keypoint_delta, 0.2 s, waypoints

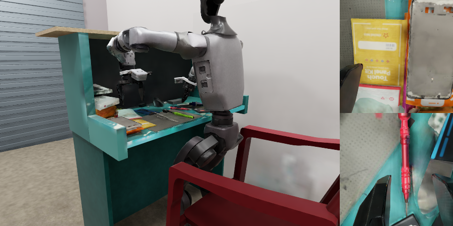R 71 221 1117, -39 92 5, 13 0 99, 34. L -144 159 809, 12 98 -14, -74 0 -67, 81. Camera 276, 0 25 97, 100 0 0

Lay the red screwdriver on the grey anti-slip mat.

R497506499504501506500501489 L501500500495500498502500504
